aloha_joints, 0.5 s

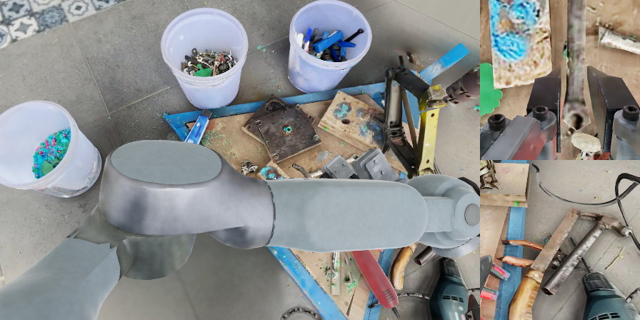R joints -90 65 21 116 22 -26 8, 433 -205 214, 82 15 -55, 18 -98 0, 101. L joints 16 -79 48 -60 -122 -39 -87, 495 120 81, 12 41 -90, 96 -29 0, 16. Camera 257 171 752, 27 19 -94, 55 -84 -1
[0.273, -1.377, 0.841, -1.055, -2.133, -0.686, -1.511, 0.16, -1.564, 1.129, 0.375, 2.025, 0.381, -0.451, 0.136, 1.00]

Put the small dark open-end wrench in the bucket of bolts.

[0.252, -1.241, 0.830, -1.193, -2.165, -0.567, -1.501, 0.00, -1.564, 1.129, 0.375, 2.025, 0.381, -0.451, 0.136, 1.00]
